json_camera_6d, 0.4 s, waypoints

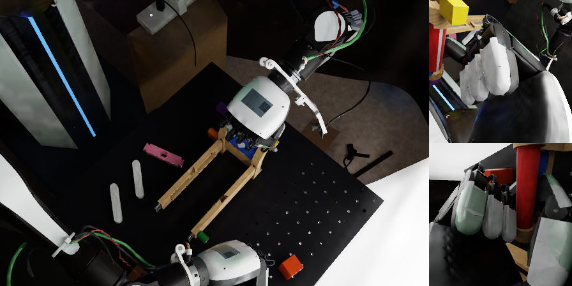R 60 279 810, 23 49 84, -80 59 -12, 7, tips 38 87 67, 39 55 71, 24 75 5, 40 72 -8, 55 70 -19. L 66 -27 881, -28 19 94, -69 64 -34, 16, tips 18 -93 80, 18 -49 81, 14 -73 18, 31 -73 7, 48 -74 -3. Camera 913, 0 -41 -91
{"right": {"position": [0.060, 0.279, 0.810], "rotation": [0.552, 0.646, -0.527, -0.801, 0.586, -0.121], "gripper": 0.007, "thumb": [0.038, 0.087, 0.067], "index": [0.039, 0.055, 0.071], "middle": [0.024, 0.075, 0.005], "ring": [0.040, 0.072, -0.008], "little": [0.055, 0.070, -0.019]}, "left": {"position": [0.066, -0.027, 0.881], "rotation": [0.668, 0.742, 0.048, -0.688, 0.641, -0.340], "gripper": 0.016, "thumb": [0.018, -0.093, 0.080], "index": [0.018, -0.049, 0.081], "middle": [0.014, -0.073, 0.018], "ring": [0.031, -0.073, 0.007], "little": [0.048, -0.074, -0.003]}}

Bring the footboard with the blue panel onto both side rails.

{"right": {"position": [0.017, 0.256, 0.802], "rotation": [0.557, 0.640, -0.529, -0.798, 0.589, -0.128], "gripper": 0.000, "thumb": [0.038, 0.088, 0.067], "index": [0.039, 0.055, 0.071], "middle": [0.023, 0.075, 0.004], "ring": [0.040, 0.072, -0.008], "little": [0.055, 0.070, -0.020]}, "left": {"position": [0.074, -0.033, 0.891], "rotation": [0.677, 0.734, 0.048, -0.689, 0.655, -0.310], "gripper": 0.000, "thumb": [0.018, -0.093, 0.080], "index": [0.018, -0.050, 0.081], "middle": [0.014, -0.073, 0.018], "ring": [0.031, -0.073, 0.007], "little": [0.048, -0.074, -0.003]}}
